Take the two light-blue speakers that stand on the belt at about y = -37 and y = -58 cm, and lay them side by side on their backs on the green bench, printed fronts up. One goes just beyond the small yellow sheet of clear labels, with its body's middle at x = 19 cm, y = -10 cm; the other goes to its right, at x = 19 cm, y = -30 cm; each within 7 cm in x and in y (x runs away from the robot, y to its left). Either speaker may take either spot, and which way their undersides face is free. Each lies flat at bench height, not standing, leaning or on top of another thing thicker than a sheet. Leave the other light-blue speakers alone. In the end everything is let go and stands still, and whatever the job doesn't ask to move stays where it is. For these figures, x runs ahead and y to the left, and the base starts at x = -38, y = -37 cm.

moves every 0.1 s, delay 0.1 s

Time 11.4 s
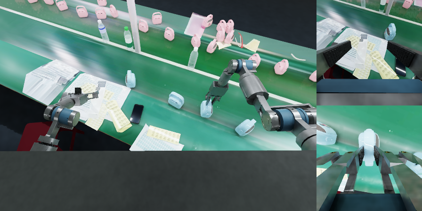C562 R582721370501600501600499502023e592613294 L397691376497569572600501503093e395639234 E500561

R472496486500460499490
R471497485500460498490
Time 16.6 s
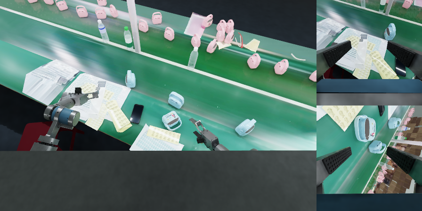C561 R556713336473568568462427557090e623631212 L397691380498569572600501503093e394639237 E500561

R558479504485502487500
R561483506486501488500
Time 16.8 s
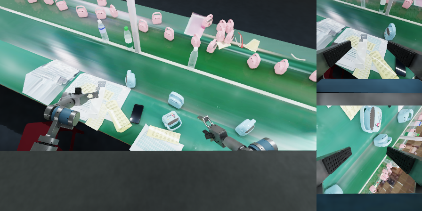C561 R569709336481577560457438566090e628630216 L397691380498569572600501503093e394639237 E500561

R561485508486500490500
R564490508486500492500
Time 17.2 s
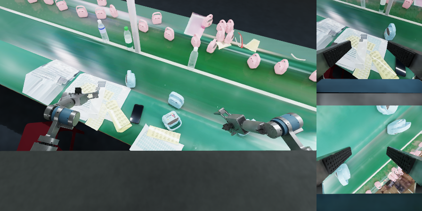C561 R594704339491590543449459575090e639627231 L397691380498569572600501503093e394639237 E500561

R563497508486499494500
R562499508487499496500
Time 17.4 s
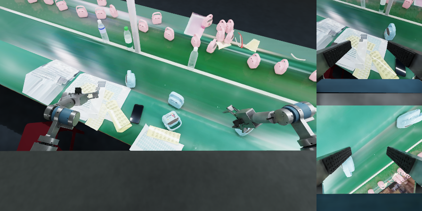C561 R607704340495594533446470578090e643624239 L397691380498569572600501503093e394639237 E500561

R563501507486499497500
R563505506486498497500
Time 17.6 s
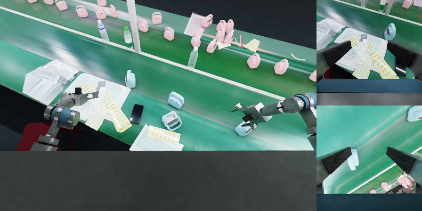C561 R621705341497597523444479580090e645621246 L397691380498569572600501503093e394639237 E500561

R561507507486498497500
R553513504487499498500
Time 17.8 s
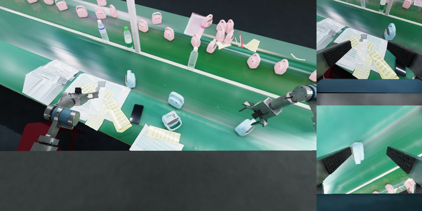C561 R634707342499599512442489581090e646619254 L397691380498569572600501503093e394639237 E500561

R545516504489499499500
R527516502493499500500
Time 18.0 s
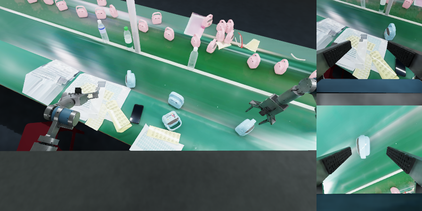C561 R644710342500600504441497581090e645617261 L397691380498569572600501503093e394639237 E500561

R512513503497500500500
R503508501
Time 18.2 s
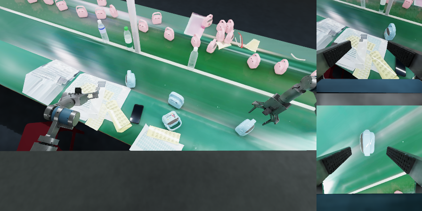C561 R647713342500600501441499581090e645616264 L397691380498569572600501503093e394639237 E500561

R501502500
hold
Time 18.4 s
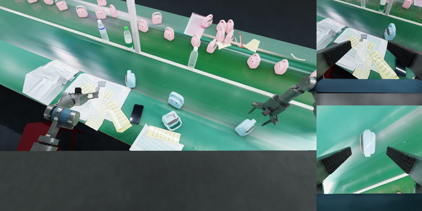C561 R647714342500600501441499581090e644617265 L397691380498569572600501503093e394639237 E500561

hold
R499505498500500500462
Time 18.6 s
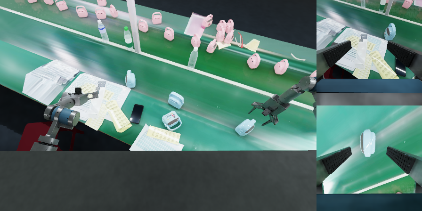C561 R647714342500600501441499581090e644617265 L397691380498569572600501503093e394639237 E500561

R499510496500501500462
R500521495500501500472
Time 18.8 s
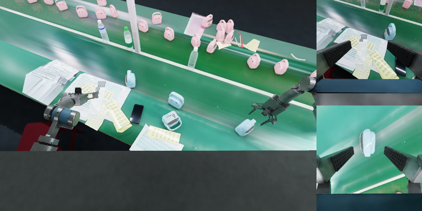C561 R647715342500600501441499581061e644617264 L397691380498569572600501503093e394639237 E500561

R499529495499500500492
R499528496
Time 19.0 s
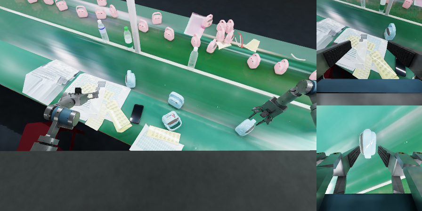C561 R647721341500600501442499581050e642618264 L397691380498569572600501503093e394639237 E500561

R499523498
R500516499
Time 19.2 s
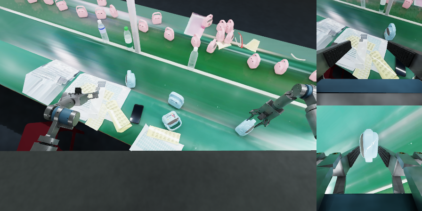C561 R647726341500600500442500581051e641619265 L397691380498569572600501503093e394639237 E500561

R499512500
R500506501
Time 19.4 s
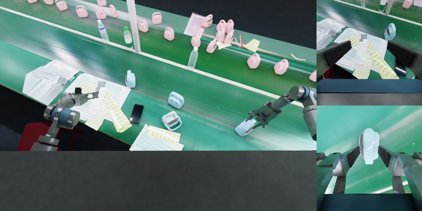C561 R647729340500600500442500581051e640620265 L397691380498569572600501503093e394639237 E500561

R500502500
hold
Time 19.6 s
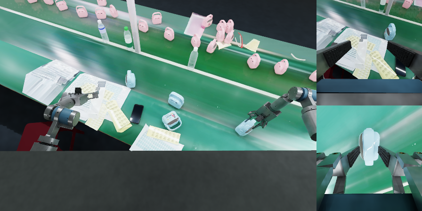C561 R647729340500600500442500581051e639620265 L397691380498569572600501503093e394639237 E500561

hold
R500500500500500500460
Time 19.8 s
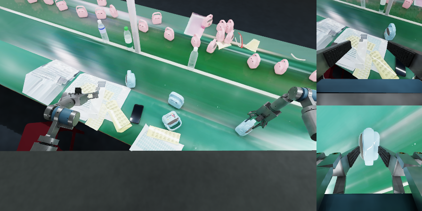C561 R647729340500600500442500581051e639620265 L397691380498569572600501503093e394639237 E500561

R500500500500500500460
R500500500500500500460
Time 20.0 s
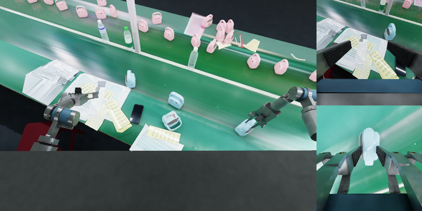C561 R647729340500600500442500581023e639620265 L397691380498569572600501503093e394639237 E500561

R500500500500500500478
R500500500500500500478
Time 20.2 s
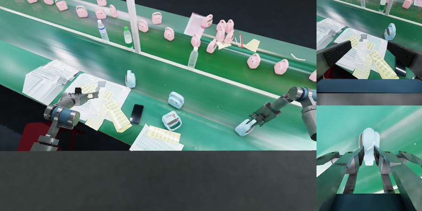C561 R647729340500600500442500581023e639620265 L397691380498569572600501503093e394639237 E500561

R500500500500500500478
R500495500
R500489500
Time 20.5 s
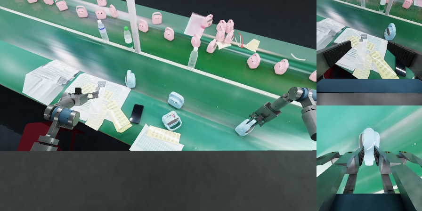C561 R647729340500600500441500581023e640620265 L397691380498569572600501503093e394639237 E500561

R493484500500507499490
R485481500499514499490
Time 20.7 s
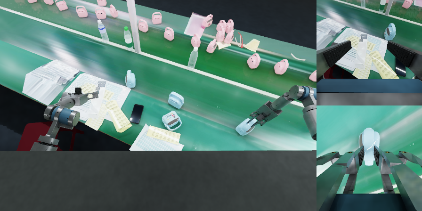C561 R646725340501600500445500584023e640619265 L397691380498569572600501503093e394639237 E500561

R476485501496524498490
R469489502494534498490
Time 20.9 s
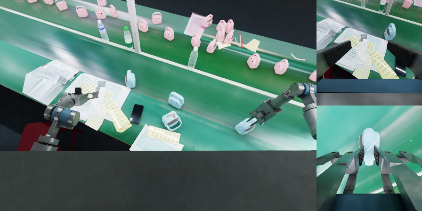C561 R642722339502600497462504592023e638620266 L397691380498569572600501503093e394639237 E500561

R466492504493536498490
R467494504491537499490
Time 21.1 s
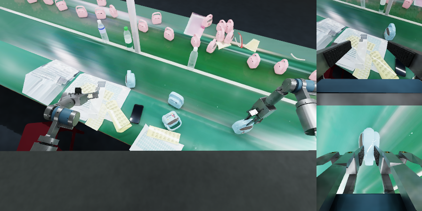C561 R635720340501600492489509599023e633620272 L397691380498569572600501503093e394639237 E500561

R468496504490537501490
R470497505490537503490
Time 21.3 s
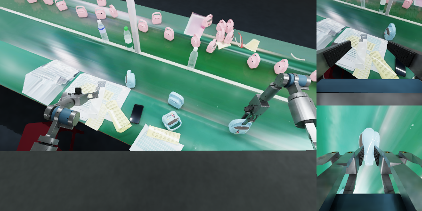C561 R628720341497599484518516597023e628619279 L397691380498569572600501503093e394639237 E500561

R472498504489537504490
R472498504489537506490
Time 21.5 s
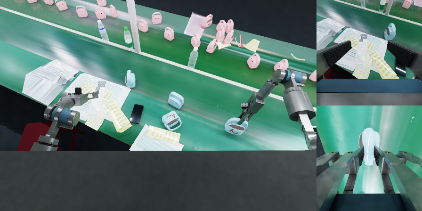C561 R623720341489597478544525586023e624616286 L397691380498569572600501503093e394639237 E500561

R473499503490536508490
R474500501491537510490
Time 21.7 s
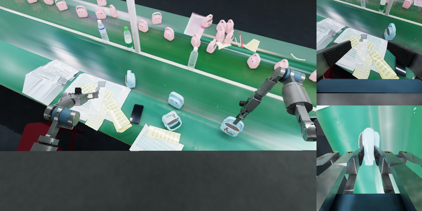C561 R617720342477594475564534569023e622612291 L397691379498569572600501503093e394639237 E500561

R475500498492537512490
R476501496493537513490
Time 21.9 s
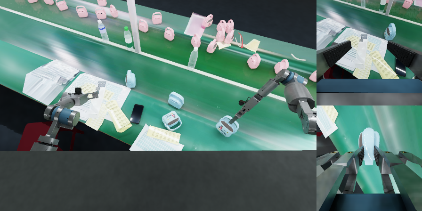C561 R611720342463590478577543547023e623610292 L397691379498569572600501503093e394639237 E500561

R475503493494536515490
R475505488496536516490
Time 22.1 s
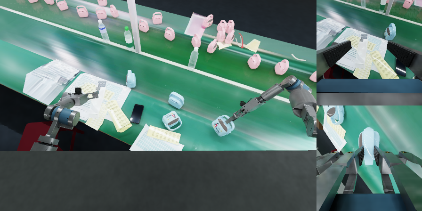C561 R606720340448584486581554523023e626614286 L397691380498569572600501503093e394639237 E500561

R473506486498536518490
R471509482500535519490
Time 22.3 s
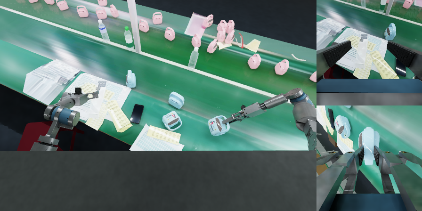C561 R600721339436577501577564500023e627622272 L397691380498569572600501503093e394639237 E500561

R467510481503535519490
R464511480506534519490
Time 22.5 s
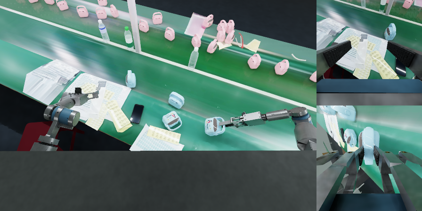C561 R594722336429567521565574483023e624630255 L397691380498569572600501503093e394639237 E500561

R461514478508531520490
R459517481509529520490
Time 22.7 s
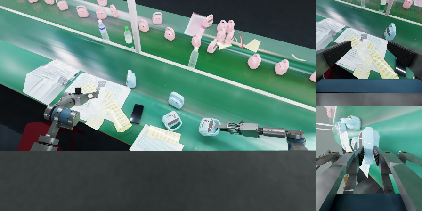C561 R586725331427555542549584475023e616635240 L398691380498569572600501502093e394639237 E500561

R464519486508522516490
R470521490508516513490
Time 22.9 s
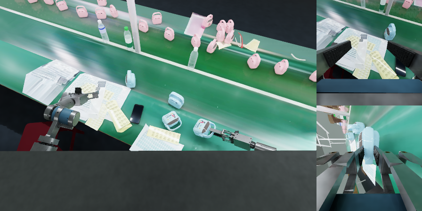C561 R578730327429543556534590474023e609637234 L398691380498569572600501502093e394639237 E500561

R485519498505508507490
R495518501501503503490
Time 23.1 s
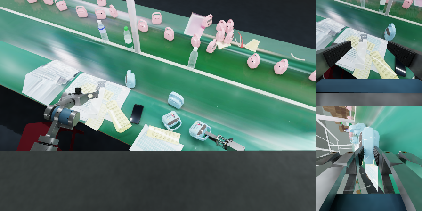C561 R573735325431536562526593475023e609637239 L397691380498569572600501503093e394639237 E500561

R501512504
R501509503
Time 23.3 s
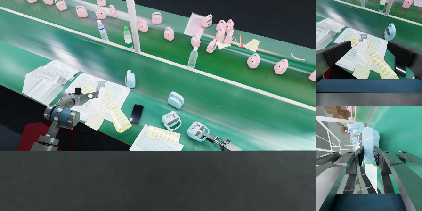C561 R573738326431535563526594476023e612636245 L397691380498569572600501503093e394639237 E500561

R502504503e508501510
R501502501e504501505
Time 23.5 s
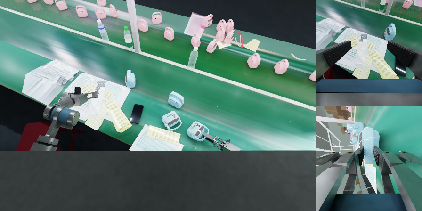C561 R573738327431535564526594477023e615635248 L397691379498569572600501503093e394639237 E500561

hold
hold
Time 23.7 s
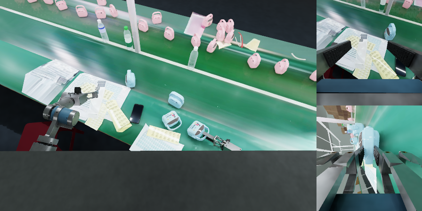C561 R573737327431535563526594477023e615634248 L397690379498569572600501503093e394639237 E500561

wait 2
R500500500500500500540
R500500500500500500540
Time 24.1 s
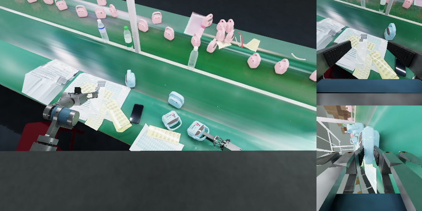C561 R574737327431535564526594477027e615634248 L397690379498569572600501503093e394639237 E500561

R501500500500500500540
R501501500500500500540e504498504
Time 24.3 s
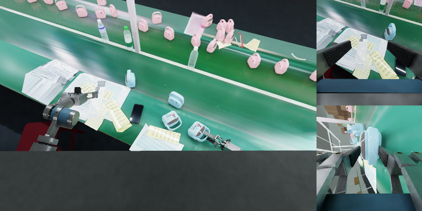C561 R574737327431535564526594477061e616634248 L397690379498569572600501503093e394639237 E500561

R500501500500500500531e504499504
R501500500500500500519
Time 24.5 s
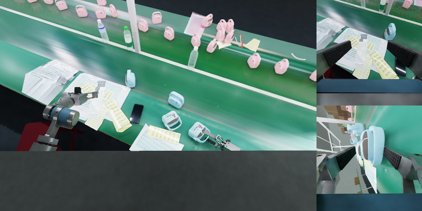C561 R574738327431535564526594476086e616634248 L397690379498569572600501503093e394639237 E500561

R500500500500500500506
hold
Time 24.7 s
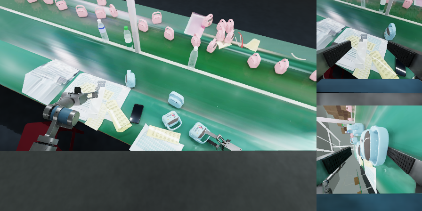C561 R574737327431535564526594477090e616634248 L397690379498569572600501503093e394639237 E500561

hold
hold
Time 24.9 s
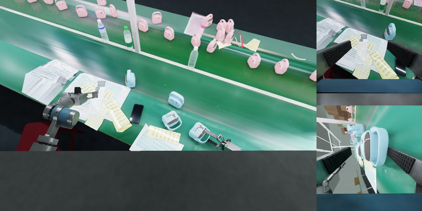C561 R574737327432535564526594477090e616634248 L397690379498569572600501503093e394639237 E500561

R504500496
R509500492
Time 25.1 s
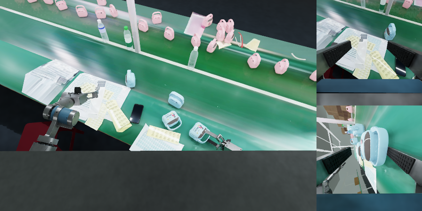C561 R574737327431535564526594477090e617634248 L397690379498569572600501503093e394639237 E500561

R515498485
R522496480
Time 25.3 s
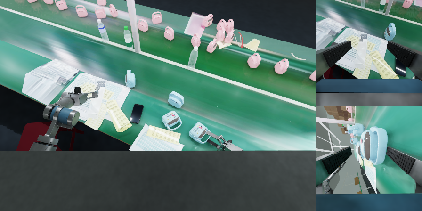C561 R577737324431535564526594477090e618634246 L397690379498569572600501503093e394639237 E500561

R524488479e486507464
R516487486e480508465
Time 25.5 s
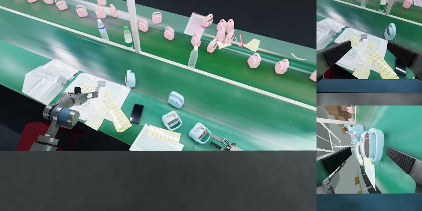C561 R584735320432536564526593476090e616635240 L397690379497569572600501503093e394639237 E500561

R511480481
R516469482
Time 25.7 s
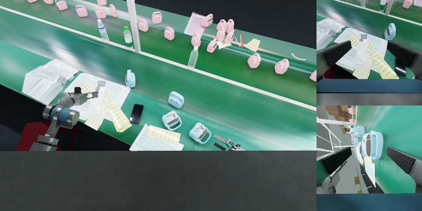C561 R585730317431535564526594477090e612636232 L397690379498569572600501503093e394639237 E500561

R513461485
R505471490
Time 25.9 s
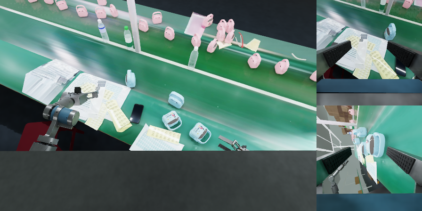C561 R589722314432535564526594476090e609636224 L397690380498569572600501503093e394639237 E500561

R502482494
R501492497
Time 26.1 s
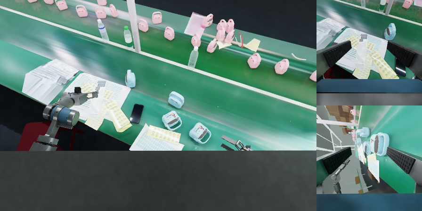C561 R590718313432535564526594477090e606636219 L397690380498569572600501503093e394639237 E500561

R501498499e496501502
Re497501504
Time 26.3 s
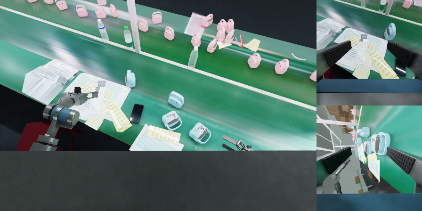C561 R590717312432535564526594476090e605636219 L397690379498569572600501503093e394639237 E500561

hold
hold
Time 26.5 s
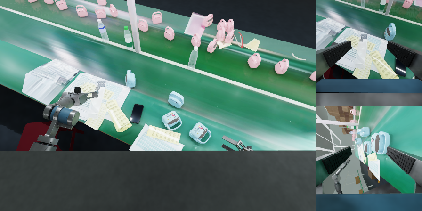C561 R590717312432535564526594476090e605636219 L397690379498569572600501503093e394639237 E500561

hold
hold
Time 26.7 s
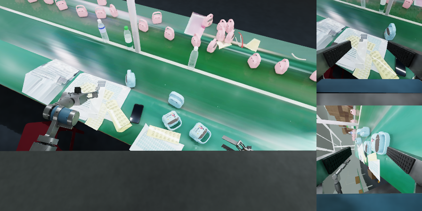C561 R590717312431535564526594476090e605636219 L397690380498569572600501503093e394639237 E500561

hold
hold
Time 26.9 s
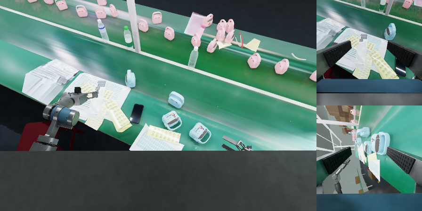C561 R590717313432535564526594476090e605636219 L397690380498569572600501503093e394639237 E500561

hold
hold
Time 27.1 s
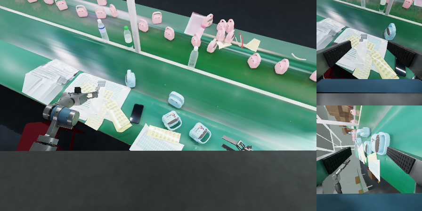C561 R590717313432535564526594476090e605636219 L397690380498569572600501503093e394639237 E500561

hold
hold
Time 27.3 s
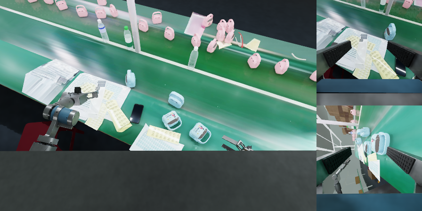C561 R590717313432535564526594476090e605636219 L397690380498569572600501503093e394639237 E500561

hold
hold
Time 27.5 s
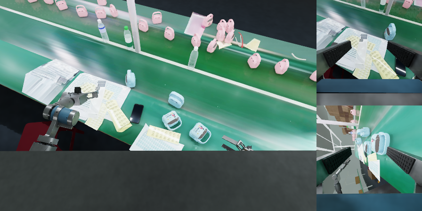C561 R590717313432535564526594476090e605636219 L397690380498569572600501503093e394639237 E500561

hold
